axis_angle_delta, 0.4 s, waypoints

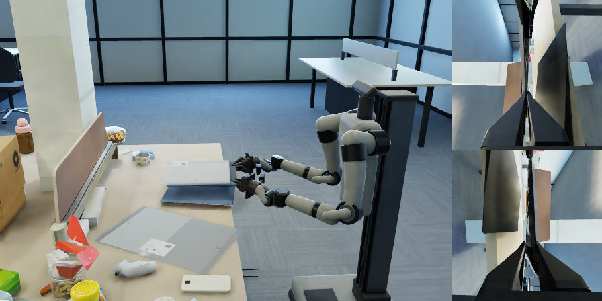R 547 -244 74, 92 39 -1, 1 0 100, 17. L 556 -79 73, 75 -66 0, -1 -1 -100, 3. Base. Camera 697 1604 834, -6 -94 -34, -100 6 0

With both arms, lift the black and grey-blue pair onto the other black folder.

right position: 0.2 0.9 0.0; rotation: -0.16 -0.09 -0.98 1.0; gripper: 0.0
left position: 0.3 0.8 0.0; rotation: 0.00 -0.02 -1.00 0.4; gripper: 0.0
base: 0.1 0.0 -0.1
